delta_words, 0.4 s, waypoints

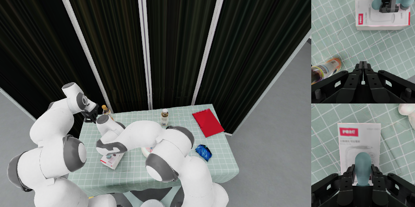R -313 997 453, -3 100 -2, 91 2 -41, 28. L -450 885 590, 15 98 -8, -42 -1 -91, 1. Camera 1130, -2 77 64, 100 3 0

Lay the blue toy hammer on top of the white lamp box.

R right 1 down 28 away 15 tipaway 1 cw 1 tipright 2 close 28 L right 5 up 3 near 2 cw 1 tipright 2 close 1
